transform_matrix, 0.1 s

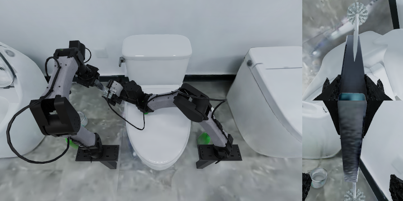R 297 266 540, 44 89 -15, 87 -39 30, 93. L 307 320 584, 25 -11 -96, 87 -41 28, 26. Camera -195 38 1228, 52 0 -85, 0 -100 0
right matrix: -0.205 0.874 0.441 0.297 0.260 -0.386 0.885 0.266 0.944 0.296 -0.148 0.540; gripper: 0.093
left matrix: 0.429 0.867 0.253 0.307 0.903 -0.413 -0.115 0.320 0.005 0.277 -0.961 0.584; gripper: 0.026

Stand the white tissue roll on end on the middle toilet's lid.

right matrix: -0.177 0.862 0.474 0.276 0.229 -0.433 0.872 0.196 0.957 0.263 -0.121 0.576; gripper: 0.094
left gripper: 0.000
